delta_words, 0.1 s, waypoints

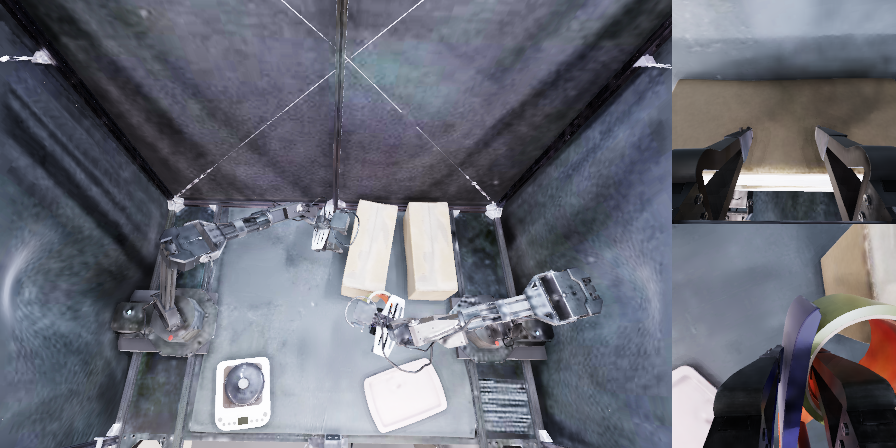R 122 988 165, -34 90 25, 35 -13 93, 15. L 38 1043 431, 65 75 -16, 23 1 97, 58. Camera 1143, 2 90 43, 100 -2 0

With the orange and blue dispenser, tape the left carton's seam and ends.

R left 19 down 9 near 19 tipnear 1 ccw 2 tipleft 1 close 15 L left 1 tipleft 1 open 1
